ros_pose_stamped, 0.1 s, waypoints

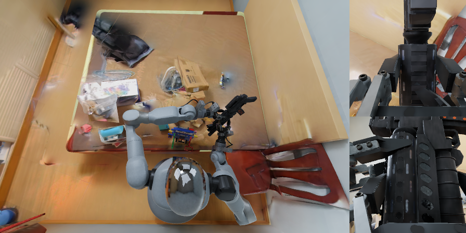R 435 -302 453, 96 -12 25, 4 -84 -54, 84. L 445 -295 488, 16 -94 -30, -88 -27 39, 45. Camera 68 44 1454, 32 2 -95, 8 -100 1
right_pose: {position: {x: 0.4346, y: -0.3020, z: 0.4535}, orientation: {x: -0.575, y: 0.212, z: -0.769, w: 0.182}}
right_gripper: {position: 0.0845}
left_pose: {position: {x: 0.4450, y: -0.2953, z: 0.4876}, orientation: {x: 0.711, y: -0.383, z: 0.361, w: 0.467}}
left_gripper: {position: 0.0447}

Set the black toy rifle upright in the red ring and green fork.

right_pose: {position: {x: 0.4347, y: -0.3019, z: 0.4533}, orientation: {x: -0.577, y: 0.209, z: -0.768, w: 0.182}}
right_gripper: {position: 0.0981}
left_pose: {position: {x: 0.4443, y: -0.2956, z: 0.4873}, orientation: {x: 0.715, y: -0.382, z: 0.362, w: 0.460}}
left_gripper: {position: 0.0000}
